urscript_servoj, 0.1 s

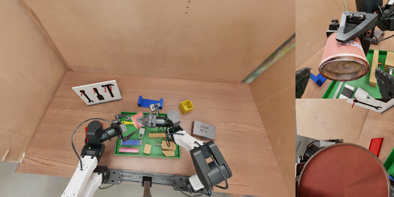R joints 27 101 44 56 -64 74, 288 67 213, -3 100 -1, 25 0 -97, 78. L joints -1 50 24 10 55 33, 265 111 219, 54 -82 -18, -83 -48 -29, 97. Camera 62 10 881, 48 3 -87, 8 -100 1
servoj([0.4711, 1.7704, 0.7670, 0.9739, -1.1222, 1.2878]) # right
rq_move(51) # right
servoj([-0.0144, 0.8812, 0.4139, 0.1658, 0.9529, 0.5715]) # left
rq_move(0) # left

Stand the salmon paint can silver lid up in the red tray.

servoj([0.4705, 1.7704, 0.7660, 0.9750, -1.1229, 1.2877]) # right
rq_move(158) # right
servoj([-0.0862, 0.9409, 0.3904, 0.2705, 0.8553, 0.5056]) # left
